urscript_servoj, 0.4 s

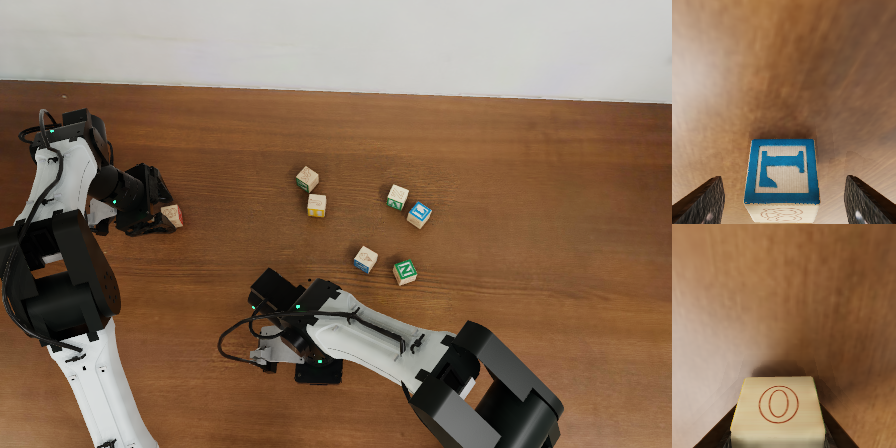R joints 53 118 78 -49 1 -37, 220 52 19, -1 -1 -100, 100 2 -1, 30. L joints 19 142 115 -67 25 -85, 459 337 29, 10 -42 -90, 97 26 -1, 61. Camera 37 26 906, 43 1 -90, 5 -100 1
servoj([0.9276, 2.0629, 1.3657, -0.8635, 0.0105, -0.6493]) # right
rq_move(178) # right
servoj([0.3353, 2.4757, 2.0146, -1.1621, 0.4326, -1.4776]) # left
rq_move(100) # left

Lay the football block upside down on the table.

servoj([0.9241, 2.0773, 1.3568, -0.8474, 0.0103, -0.6441]) # right
rq_move(209) # right
servoj([0.3273, 2.4854, 1.9842, -1.1232, 0.4387, -1.4722]) # left
rq_move(102) # left
